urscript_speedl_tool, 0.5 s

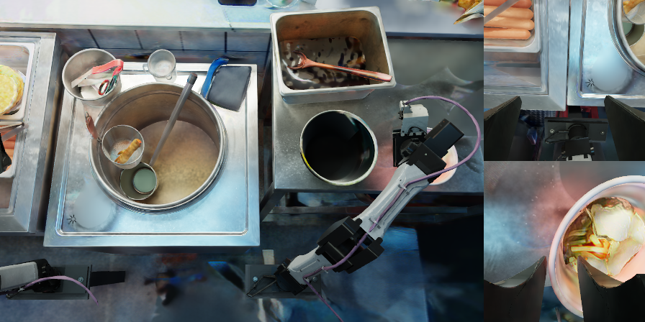R 491 996 307, 21 83 52, 97 -25 1, 32. L -551 886 245, -2 87 49, 100 1 4, 87. Camera 1207, 4 96 27, 100 -5 0

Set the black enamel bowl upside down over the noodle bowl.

speedl(in_tool([0.000, 0.000, -0.047, 0.00, 0.00, 0.00]), a=5) # right
rq_move(161) # right
speedl(in_tool([0.000, 0.000, 0.000, 0.00, 0.00, 0.00]), a=5) # left
rq_move(0) # left
